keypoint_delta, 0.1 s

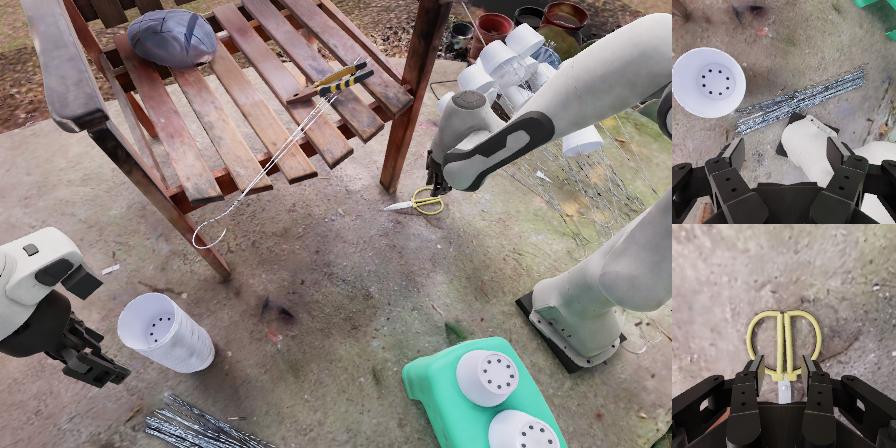R 280 888 602, 0 100 0, 19 0 -98, 34. L -309 526 81, 20 97 -16, 76 -26 -59, 73. Camera 969, 0 88 48, 100 0 0

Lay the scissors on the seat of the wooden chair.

R500509499499501503500501494 L500500500503499497497501503
